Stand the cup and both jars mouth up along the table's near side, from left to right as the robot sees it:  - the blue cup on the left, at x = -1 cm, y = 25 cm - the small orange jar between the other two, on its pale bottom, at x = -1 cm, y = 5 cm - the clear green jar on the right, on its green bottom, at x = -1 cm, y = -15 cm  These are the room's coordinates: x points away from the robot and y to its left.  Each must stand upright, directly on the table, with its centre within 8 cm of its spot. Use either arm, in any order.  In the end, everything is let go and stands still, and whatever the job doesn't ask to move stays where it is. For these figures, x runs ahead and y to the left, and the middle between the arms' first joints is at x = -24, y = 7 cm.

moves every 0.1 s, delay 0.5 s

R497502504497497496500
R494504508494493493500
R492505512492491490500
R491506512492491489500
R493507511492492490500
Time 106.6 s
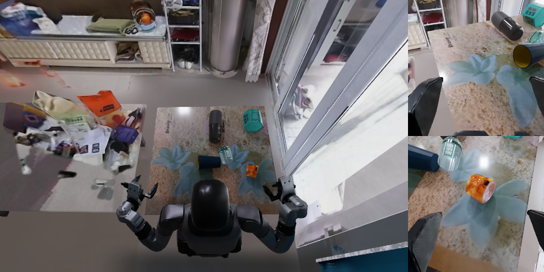C559 R572750336469560573594507534081e574746277 L439751341540528587591501458082e451761278

R494508511492493490500e514480511
R494508512492492489500e514478513
R491508510492492491500
R492508511493492491500
R493509511492492491500
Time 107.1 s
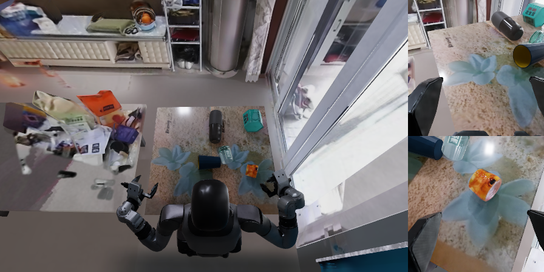C559 R568752340467572562589500546081e579741281 L439751341540528587591501458082e451761278

R494509510492492491500
R494510509491493490500
R494511510491493490500
R495510510492493490500
R496513508491493490500
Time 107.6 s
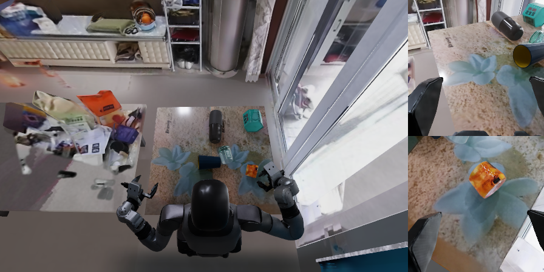C559 R566755345472583549581493558081e584734289 L439751341540528587591501458082e451761278

R496512509491493490500
R496512509491493490500e497480524
R497513508491493490500e496482524
R496514507490492490500
R496513509491492490500
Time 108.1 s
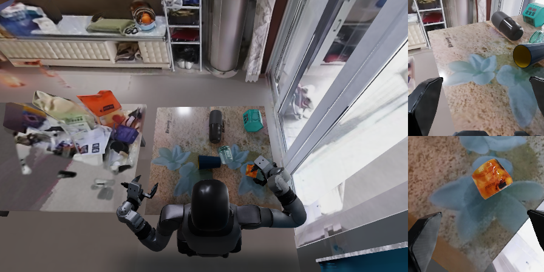C559 R562759349479591535571490569081e585727300 L439751341540528587591501458082e451761278

R498513509491493489500
R498513509491493489500
R499512510492493489500
R502508508496495492500
R501506508497496493500
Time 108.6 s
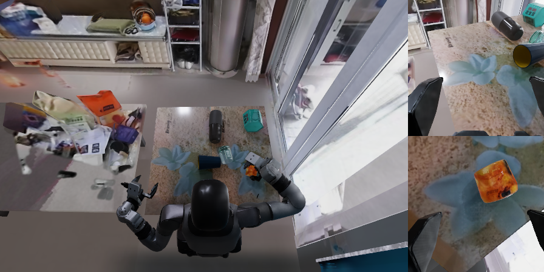C559 R560763354489597521560490579081e583721311 L439751341540528587591501458082e451761278

R498504510497495493500
R496503514497494492500
R499504512497495492500
R500502510499496495500
R500500510499497495500
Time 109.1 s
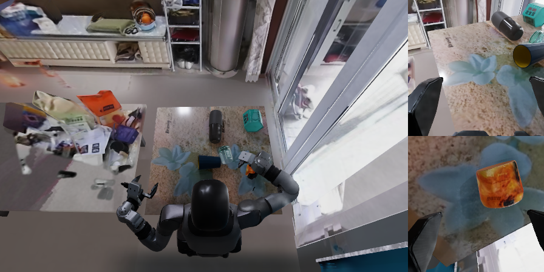C559 R559769356499600507551495586081e579719321 L439751341540528587591501458082e451761278

R498499511500496496500
R497499512500495495500
R498500511500496495500
R498499511500496496500
R498498511500497496500
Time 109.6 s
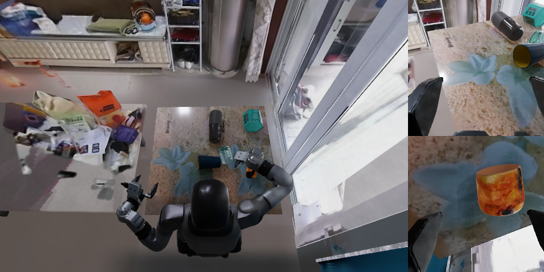C559 R557772358507600499544497590081e575719327 L439751341540528587591501458082e451761278

R498497511501497497500
R497497511501497497500
R498496510502498498500
R498496510502497498500
R498495511502497498500
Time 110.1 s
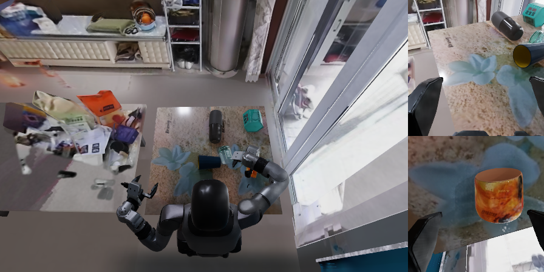C559 R556774360514599494538500592081e571719331 L439751341540528587591501458082e451761278

R497495511502497497500e491492507
R497496511502497497500e491492507
R496497508500498498500
R497498508500498498500
R497497509501498498500
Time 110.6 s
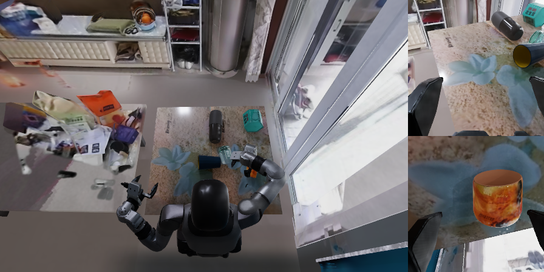C559 R556775361517598491536502593081e569719333 L439751341540528587591501458082e451761278

R496496509501497498500
R497495510501497498500
R498494510502498499500
R499494509503499499500
R498493509504499500500
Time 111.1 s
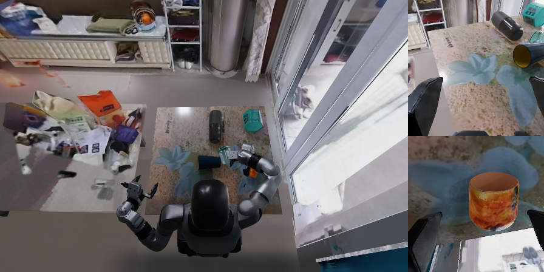C559 R556777362522597489533503594081e566718335 L439751341540528587591501458082e451761278

R498493509504499500500
R498493509504499500500
R498495507503500500500
R498496504
R498498503
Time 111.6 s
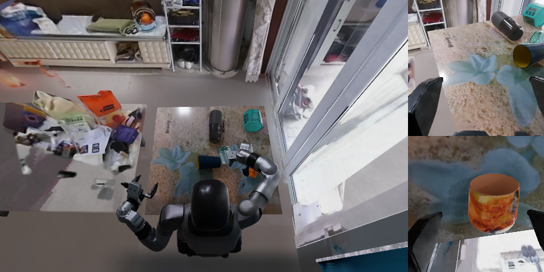C559 R555777363523596487531505595081e564718337 L439751341540528587591501458082e451761278

R499499501
hold
hold
hold
R503505500500499499500
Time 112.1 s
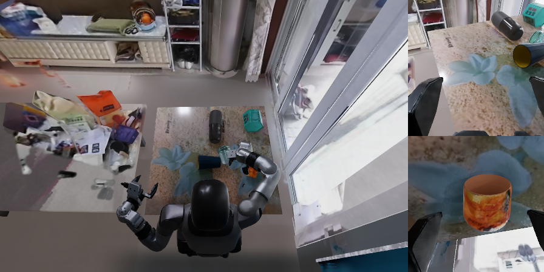C559 R555776365524597490530502595081e564717337 L439751341540528587591501458082e451761278

R505511500499499498500
R507515499499499497500
R507514499499500497500
R507514498499500496500
R507515499498499496500
R508517498498499495500
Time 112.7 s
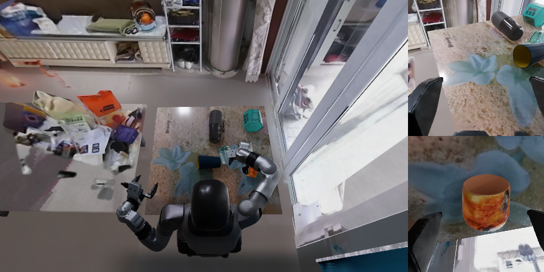C559 R555777365524597490530502595081e563718337 L439751341540528587591501458082e451761278

R508514498499500496500
R507514498499500497500
R507514498499500497500
R506515498499500497500
R506511498
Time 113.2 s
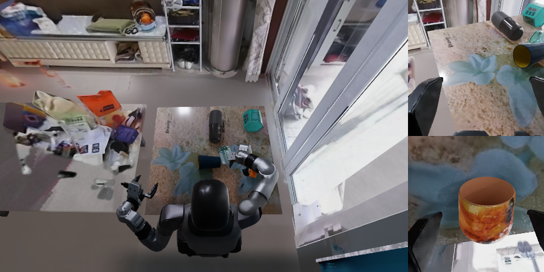C559 R557783364528595489530502595081e562722337 L439751341540528587591501458082e451761278

R505509498
R505509498
R504508498
R503506499
R502504499
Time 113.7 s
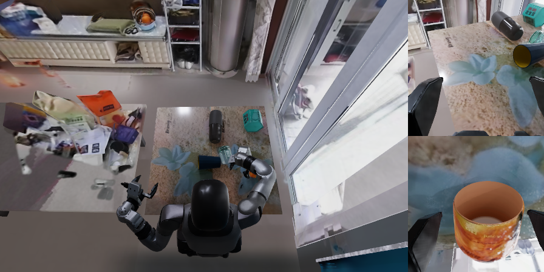C559 R559788364531594488530502595081e561725337 L439751341540528587591501458082e451761278

R501503499
R501502498499499499460
R501502498499499499460
R501502498499499499460
R501502498499499499460
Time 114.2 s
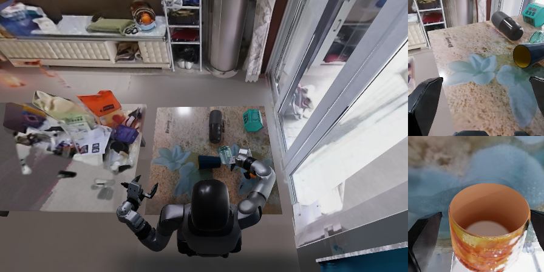C559 R560790364532594488530501595081e561727337 L439751341540528587591501458082e451761278

R501501498499500499460
R501501498499500500460
R497495497500500502490
R493489497500500505490
R488485496502500512490
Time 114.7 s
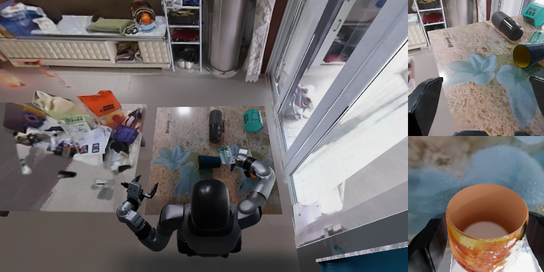C559 R560791364533594489530501595064e561727337 L439751341540528587591501458082e451761278

R482482498504500517490
R485487499503500514490
R488493500502499508490
R494497501501500503490
R497497501
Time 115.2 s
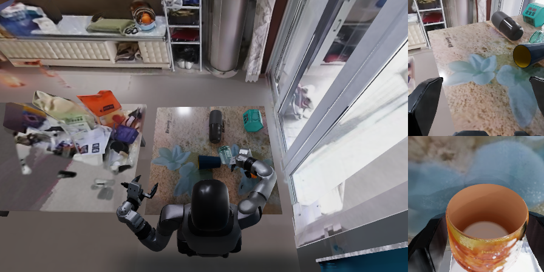C559 R560788363529595489529502596064e563726336 L439751341540528587591501458082e451761278

R498497502
R498498502
R498498502
R498498502
hold
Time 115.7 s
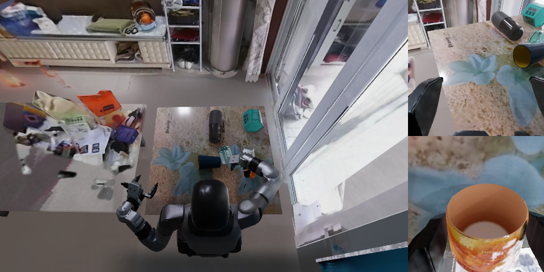C559 R557786362519598491528503596064e567724334 L439751341540528587591501458082e451761278

hold
hold
hold
R493496498501499507490
R487493496503499513490
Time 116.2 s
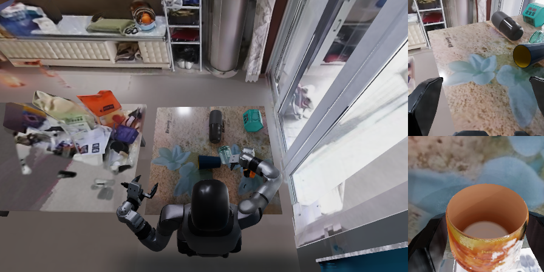C559 R556785362518598492529503596064e567723333 L439751341540528587591501458082e451761278

R483492495503498516490
R480493495503498516490
R480493496503498515490
R485495496503498511490
R485495497503498511490
R484496496503499511490
R482496495503499513490
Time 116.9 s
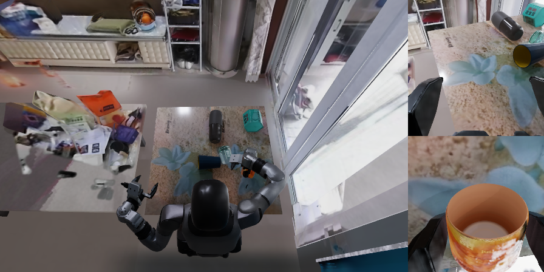C559 R553783361505600495529503596064e570723331 L439751341540528587591501458082e451761278

R485495496502499511490
R485496496502499511490
R484496496503499512490
R482497495503499513490
R484496497503499511490
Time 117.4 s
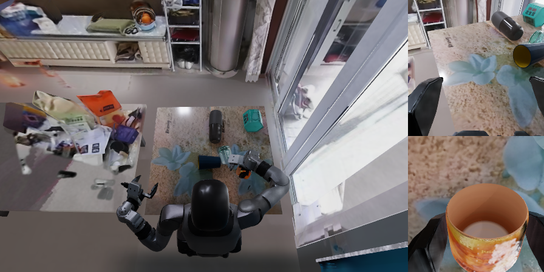C559 R546781359486599500527504596064e574724327 L439751341540528587591501458082e451761278

R484496497503499511490
R484497495503499512490
R482498494503499513490
R484497496503498511490
R484497496503498512490
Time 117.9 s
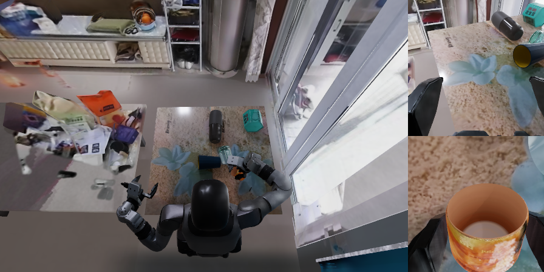C559 R539780358470595503526505596064e577726323 L439751341540528587591501458082e451761278

R482498495503499513490
R481498494503499513490
R483497496503499511490
R482498495503498512490e500515491
R481499494503498513490e500517489
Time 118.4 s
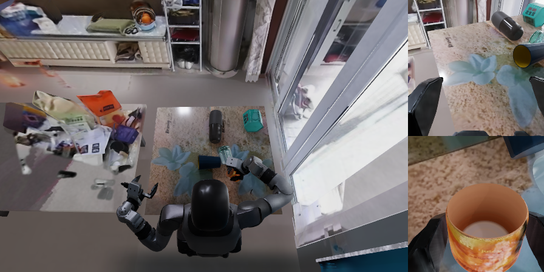C559 R533780356455589507524505597064e578730320 L439751341540528587591501458082e451761278

R482499496504498514490
R486497498504499511490
R486499497504499511490
R485501496504499513490
R483502495504499515490
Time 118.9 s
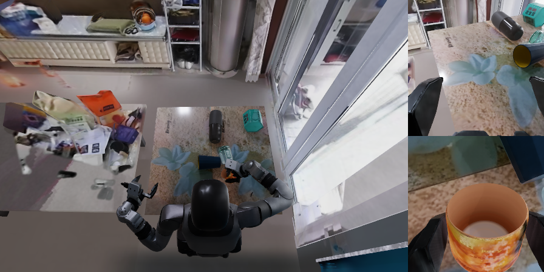C559 R526781354440579509524506597064e578734316 L439751341540528587591501458082e451761278

R488501497503499511490
R488501497503499511490
R487502495504499513490
R486503494504499515490
R487504495505499517490
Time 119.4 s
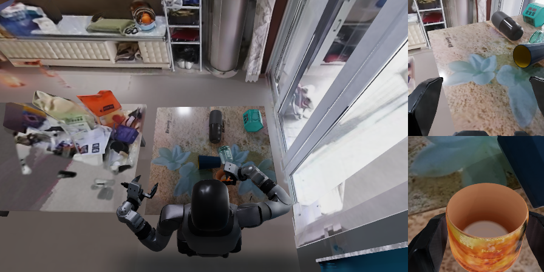C559 R519781353426566513521505598064e577740312 L439751341540528587591501458082e451761278

R486505495505498519490
R490504495504498515490
R493505495504498515490
R494507494504498517490
R496510495502499513490
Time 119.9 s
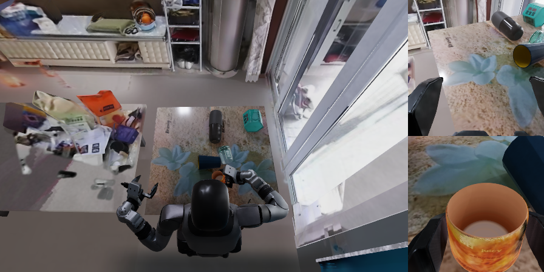C559 R513783352415550516521504598064e574746308 L439751341540528587591501458082e451761278

R501513496501500505490
R501512495
R499509495
R498507495
R499507494
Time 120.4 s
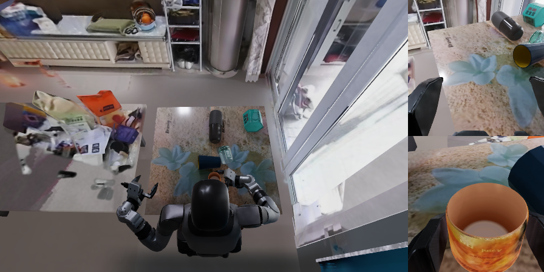C559 R509786352405527517519502598064e568753307 L439751341540528587591501458082e451761278

R499507494
R499507493
R500507493498499499518
R500507493498499499518
R500507494498499499515
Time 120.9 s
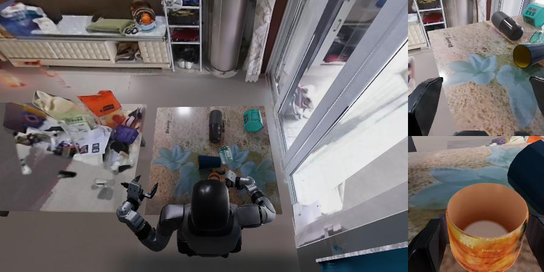C559 R510788352405525518519500598064e565756307 L439751341540528587591501458082e451761278

R497501495
R497500496
R498499498
R499498499
R503495499
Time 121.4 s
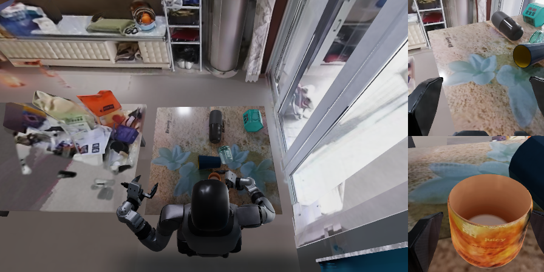C559 R510790351405527518519501598081e565756307 L439751341540528587591501458082e451761278

R507491499
R515481498
R521472499
R521465499
R518462500e519485488
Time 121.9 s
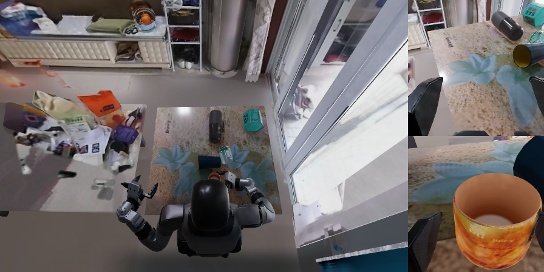C559 R510790350405526517517501598081e566755306 L439751341540528587591501458082e451761278

R515461501e517485489
R512461502
R508473503
R503485503
R502494504
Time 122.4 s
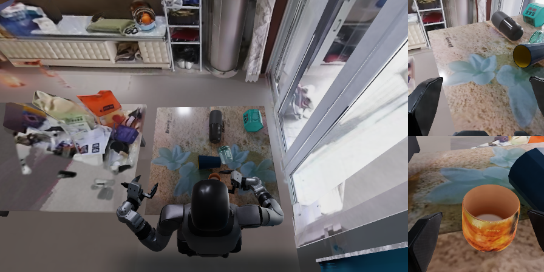C559 R518780348405527516517501599081e573750303 L439751341540528587591501458082e451761278

R503497503
R503498503
R503498503
R502498503
R501499502
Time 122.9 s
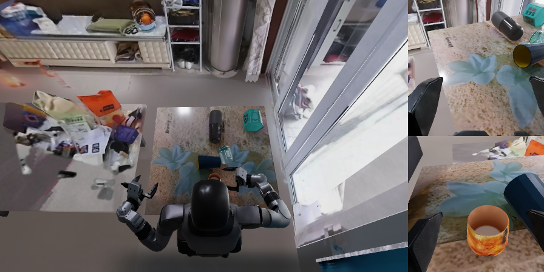C559 R520770348405526515516502599081e577746300 L439751341540528587591501458082e451761278

hold
hold
hold
L501500501e500500501
L503501505500502500500e499501503
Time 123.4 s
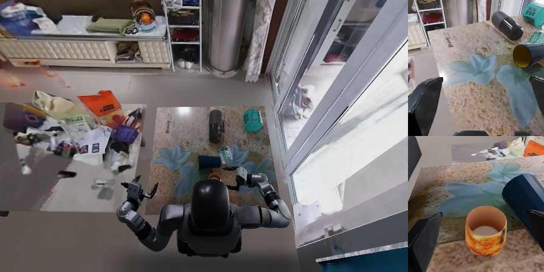C559 R521770348405526516517502598081e577746300 L439751341540528587591501458082e451761278

L506503511500504500500e498502507
L510505517500507500500e496502510
L513507522500509500500e495502514
L518509526500511501500e495503516
L523510529500513502500e495503519
L528511532500515503500e494502522
L533512533499517505500e494501524
L537514533499518507500e494500526
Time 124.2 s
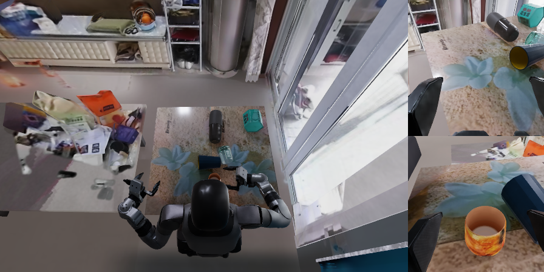C559 R521770348405526516517501598081e577746300 L442752346547527584587500451082e450762282

L541515531499519509500e495499526
L544516529499519511500e495498527
L546516526499520514500e495496528
L546517523500520516500e496495528
L545519519501520517500e497494527
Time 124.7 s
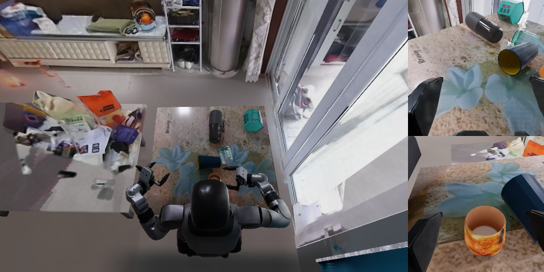C559 R521770348405526516517501598081e577746300 L455757360563530572574504433082e448762292

L543520514501519518500e498493525
L539521511502519519500e498492524
L534520508503518520500e498491523
L529521506503517519500e498491521
L524519504503515518500e499491519
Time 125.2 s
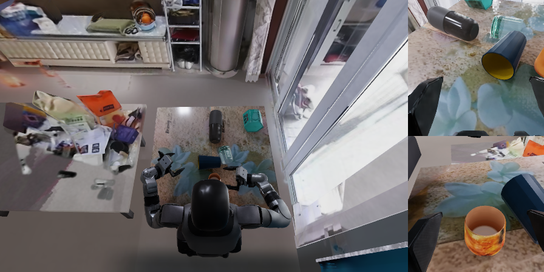C559 R521770348405526516517501598081e577746300 L474764370574544551550516415082e447761303

L519518503504513517500e499492516
L514515503504511515500e499492514
L510511503504509513500e500493512
L506507503504507510500e500495509
L503503503503505506500e500496506
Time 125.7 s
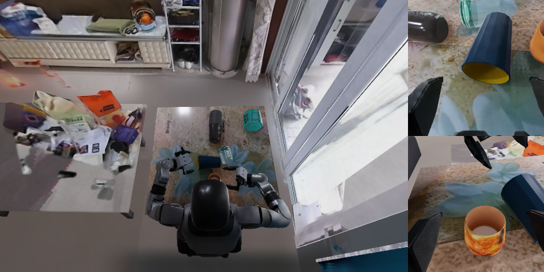C559 R521770348405526516517501598081e577746300 L489773372570563533519529406082e446757313

L501498504503502503500e500497504
L501495505
L500493505
L500493505
L500492505
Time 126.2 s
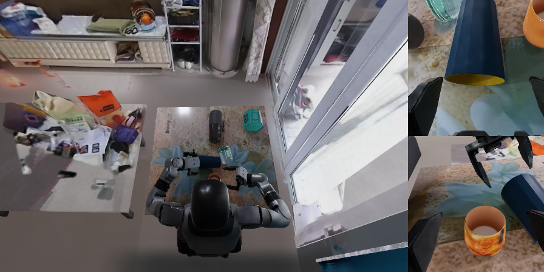C559 R521770348405526516517501598081e577746300 L493780372562574526501533406082e446755317

L500494504
L500496503
L499498503
L499499502
hold
